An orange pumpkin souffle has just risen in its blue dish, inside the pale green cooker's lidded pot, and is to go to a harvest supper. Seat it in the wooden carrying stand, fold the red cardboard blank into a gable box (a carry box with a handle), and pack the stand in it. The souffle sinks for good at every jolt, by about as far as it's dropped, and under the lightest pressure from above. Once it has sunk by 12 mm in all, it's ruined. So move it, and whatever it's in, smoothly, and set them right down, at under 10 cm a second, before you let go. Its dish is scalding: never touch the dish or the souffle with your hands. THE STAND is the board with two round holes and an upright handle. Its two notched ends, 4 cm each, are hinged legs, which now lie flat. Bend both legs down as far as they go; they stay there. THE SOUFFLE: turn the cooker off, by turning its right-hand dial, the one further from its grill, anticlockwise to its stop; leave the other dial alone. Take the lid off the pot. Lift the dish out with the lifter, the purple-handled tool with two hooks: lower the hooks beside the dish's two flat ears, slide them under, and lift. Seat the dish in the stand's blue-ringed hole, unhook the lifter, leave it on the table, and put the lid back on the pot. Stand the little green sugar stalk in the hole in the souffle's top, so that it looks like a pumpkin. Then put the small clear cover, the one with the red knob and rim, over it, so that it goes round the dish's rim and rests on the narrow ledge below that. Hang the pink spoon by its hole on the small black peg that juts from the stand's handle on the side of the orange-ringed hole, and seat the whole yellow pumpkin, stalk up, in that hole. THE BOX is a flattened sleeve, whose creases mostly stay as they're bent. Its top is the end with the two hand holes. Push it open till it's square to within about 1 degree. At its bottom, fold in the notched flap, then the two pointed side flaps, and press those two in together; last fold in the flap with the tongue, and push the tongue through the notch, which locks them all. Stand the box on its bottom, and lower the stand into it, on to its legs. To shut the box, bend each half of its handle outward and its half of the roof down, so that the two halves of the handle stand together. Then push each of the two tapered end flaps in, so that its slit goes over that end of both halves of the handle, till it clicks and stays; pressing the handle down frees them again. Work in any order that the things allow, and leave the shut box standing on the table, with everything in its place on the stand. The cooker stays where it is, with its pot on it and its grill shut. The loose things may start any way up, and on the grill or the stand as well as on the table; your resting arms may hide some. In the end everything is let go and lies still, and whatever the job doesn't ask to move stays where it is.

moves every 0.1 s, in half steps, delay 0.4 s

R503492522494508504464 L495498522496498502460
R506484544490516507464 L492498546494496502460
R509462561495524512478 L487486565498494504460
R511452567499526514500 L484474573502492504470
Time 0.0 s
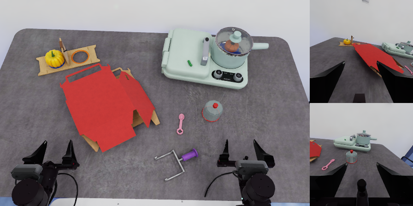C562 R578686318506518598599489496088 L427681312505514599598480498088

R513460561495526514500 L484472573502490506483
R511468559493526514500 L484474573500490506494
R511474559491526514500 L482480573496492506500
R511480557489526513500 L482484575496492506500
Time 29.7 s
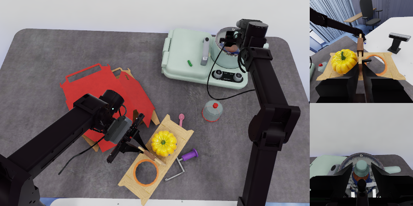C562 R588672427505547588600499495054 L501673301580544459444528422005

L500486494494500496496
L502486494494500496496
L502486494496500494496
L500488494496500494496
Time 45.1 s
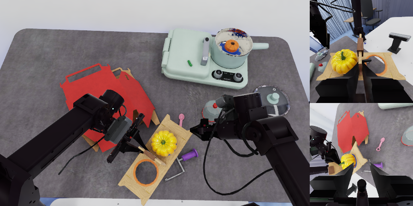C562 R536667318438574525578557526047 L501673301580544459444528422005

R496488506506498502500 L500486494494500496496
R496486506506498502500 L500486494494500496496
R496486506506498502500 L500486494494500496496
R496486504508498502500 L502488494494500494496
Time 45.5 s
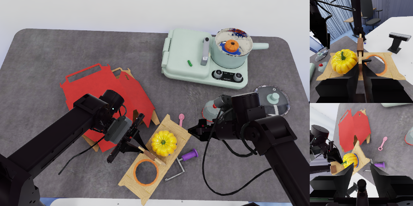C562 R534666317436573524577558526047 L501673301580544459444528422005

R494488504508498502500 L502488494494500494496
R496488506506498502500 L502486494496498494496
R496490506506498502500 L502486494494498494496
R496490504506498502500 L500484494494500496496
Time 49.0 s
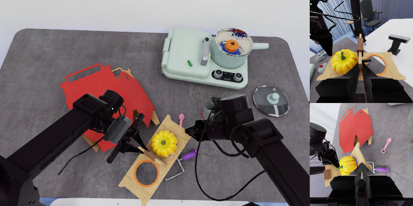C562 R529672320434571524575559530000 L501671300580542458444528422005

R501526490493464518500 L502494500
R495522484493468520500 L502494500
R493520480493470520500 L504494502
R491512478493478516500 L504494502
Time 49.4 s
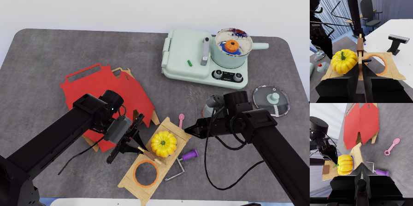C562 R529677321423563508561569539000 L501672300580543458444526421005

R489506477493484514500 L504494502
R489504477493490510500 L504494504
R487504477494492506500 L504496504
R485504473494494504500 L504496504
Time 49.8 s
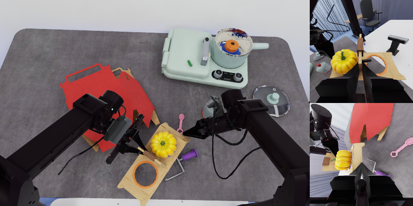C562 R529681320416554491544577547000 L501672300580543457444525421005

R485504473496496504500 L504496504504500494496
R487502477496500504500 L504496504
R487502477494500504500 L504494508504500494496
R491498484492498504500 L505494510506500494496
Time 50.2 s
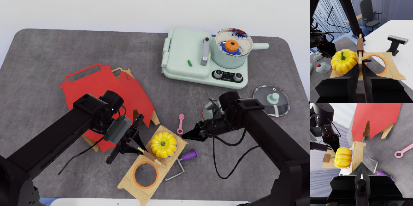C562 R527682317415551486539579548000 L501672300580543457444525421005

R493496488492496504500 L507492510506500492496
R506492494492496504500 L507492512508500492496
R520490501492498504500 L507492512508500492496
R534488508492498504500 L505494510506500494496
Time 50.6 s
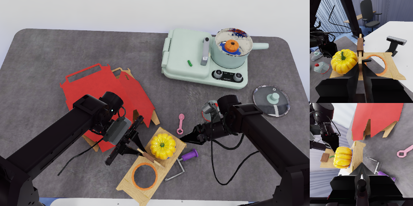C562 R526684316415551487539578549000 L500672299579543456444523420005

R538490510494498502500 L504496508504500496496
R534490510
R528492507
R522494503
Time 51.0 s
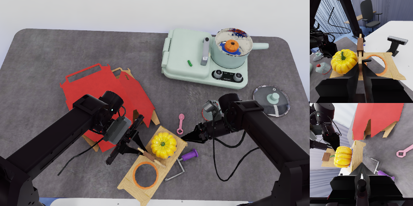C562 R528683317415550485538579548000 L501671300580542457445526421005

R518496501
R516498501
R514498503
R514498503
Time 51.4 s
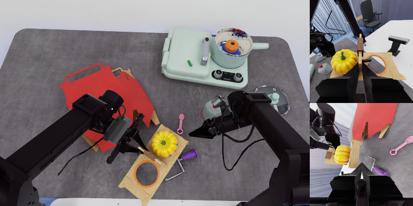C562 R534681320414549485537580548000 L501671300581541458445527421005

R514498503
R514498501
R508498498
R504500494
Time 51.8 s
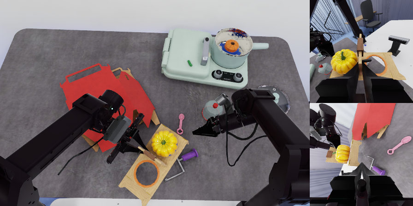C562 R537680321414549485537580548000 L501671300581541458445527421005

R502500494
R502500494
R502500496
R502502496
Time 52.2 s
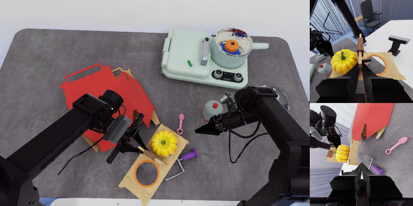C562 R539680322414549485537580548000 L501671300581541458445527421005

R502502496
R502500496
R502500496
R502500494
R502502494
R500502496
R500500496
R500500494
R500500494
R500502496
R500500494
R500500494
R500502496
R500502496
R502500494
R500500494
R500500494
R500502496
R500502494
R499490488497498490500
R495480480497498482500
R491472478497500476500 L493494518494490500496
R491472478497500476500 L488486535486482497496
R491472482497502474500 L483478551478474497496
R491470482499502474500 L483472555474472495496
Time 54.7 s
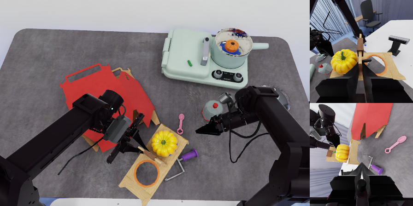C562 R539679321416552485540578549000 L501671300581541458445527421005

R487468485501504476500 L483470557472470493496
R485466487501504476500 L483470557472470493496
R476460493505504476500 L485468557472470493496
R472458497507504476500 L483468557472470493496
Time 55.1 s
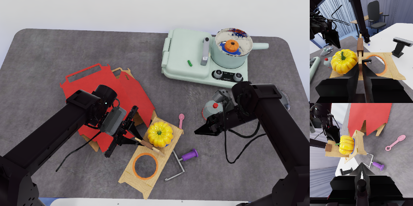C562 R537673318425565486551569551000 L499669308586538465455521413005

R466454498509506480500 L483468559472470493496
R462454498509506482500 L483466559472470493496
R458454498509506486500 L483468559472470493496
R458458500509506488500 L483466559474470493496
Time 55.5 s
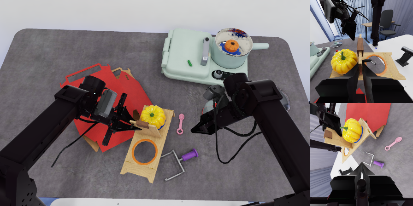C562 R532665317436576490560558555000 L495665320592532478475506403005

R456462500509506490500 L481466559476470493496
R454462498508504492500 L481468559476470495496
R448474501506504494500 L483474555480472497496
R444488505504504494500 L485478549482474497496
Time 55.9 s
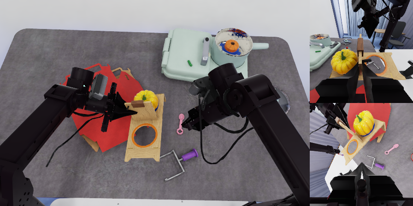C562 R523655317443582498566547559000 L491661332596526493496489401005

R443508509502504496500 L492484532492484498496
R445520511 L497492516500492500496
R472532507502508500500 L500496508
R496538502502510500500 L500496506
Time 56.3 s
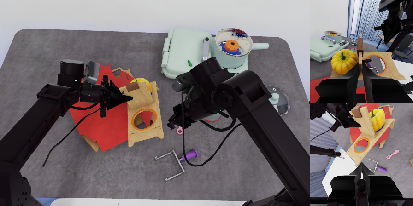C562 R513648317445583504567541561000 L487656342597523506512474404005

R506528500508516504500 L500496506
R506516502512520509500 L500496506
R508518502512522507500 L502494504
R510520503510522507500 L502494504
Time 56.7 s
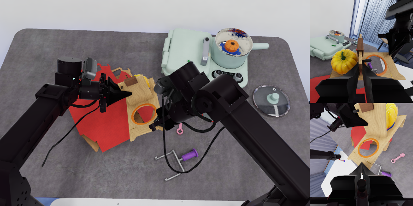C562 R504652317446584505568540561000 L486655344597523509516470406005

R510522505510522507500 L500494502
R508522504510522507500 L500492502
R508522508512522507500 L500492502
R507520510514520509500 L502492500
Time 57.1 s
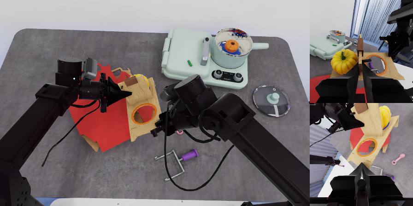C562 R505655317441578518572541556000 L486656344597524510517471406005

R507520516514520509500 L502492500
R505518518516522509500 L502490500
R505516522516522509500 L502490498
R505514524516520509500 L502490496
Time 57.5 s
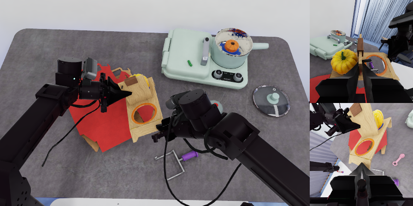C562 R506657316438572531575543551000 L486656345596524511518472406005

R503510526514516507500 L504490496
R505510528514516505500 L506488492502506496496
R504510530510514503500 L507488490500508494496
R504508532508512500500 L509488486498508494496
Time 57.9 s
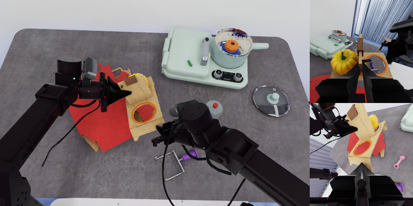C562 R505660318436564543576544548000 L486656345596525512519472406005

R504508534504510498500 L511486483498510494496
R506510536504510498500 L513486481498510492496
R508510532502508496500 L513484477498512492496
R508508530504508496500 L513482475499514490496
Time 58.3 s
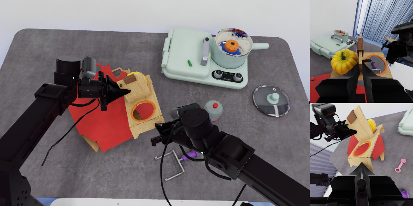C562 R505661320435558550576545547000 L485657347595526515522473406005

R511504523504508496500 L515482473497514490496
R511498515504508496500 L515482473497514490496
R522494497504508496500 L515482473497514490496
R533490484504508496500 L513482473499514490496
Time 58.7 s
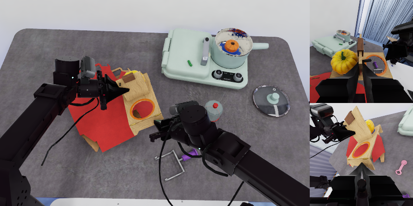C562 R504663323435558550576546546000 L484657348595527518525475407005

R539490478504508496500 L511484477500512492496
R535494478502508496500 L507488486500508496496
R527498477500504496500 L504492492
R521500481 L504494496
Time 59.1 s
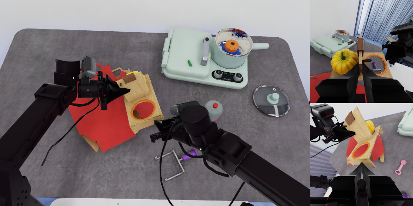C562 R505662322435557550576545547000 L485657347595526515523472407005

R513502491 L504496498
R512502493 L504496500
R514500493 L502496500
R515498491 L502496500
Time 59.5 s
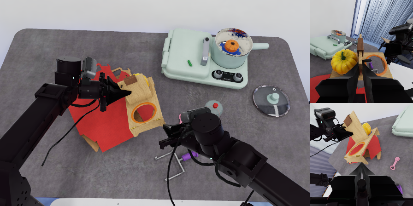C562 R511660318437557553578544545000 L486655345596524511518470406005

R513500491 L502496500
R513500491 L502496500
R513500491 L502496500
R510502497 L502496500
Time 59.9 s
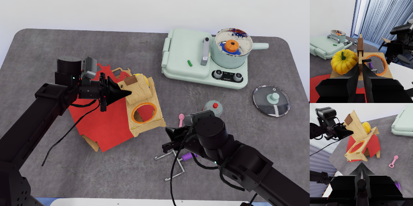C562 R513659315437557553578544545000 L486655345596524511518470406005

R506504500
R504504502
R504504504
R504504504
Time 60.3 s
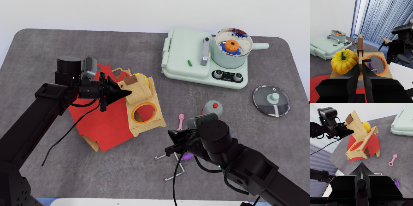C562 R514658313437557553578544545000 L486655345596524511518471406005

R504504502
R504502502
R504502504
R504502504
R504502502
R504502502
R504502502
R504502502
R504502504
R504502504
R504502502
R504502502
R504502504
R504502504
R504502502
hold
R502502502
R504502502
R504502504
R504502504
R506508506505492490526 L492500498506500506496
R508514508509482482526 L484498495511500515496
R507518510511472477517 L478502497513500521496
R507516510513466475500 L474506499513498525496
R507516510515464475500 L472508497511498525496
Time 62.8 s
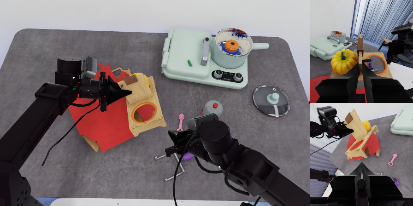C562 R514658313437557553578544545000 L486655345597524511517471406005

R508518508515464475500 L472510497511498525496
R506516508515464473500 L472510497511498525496
R506516508515464473500 L474508497511498525496
R508518508515464475500 L474508495509498524496
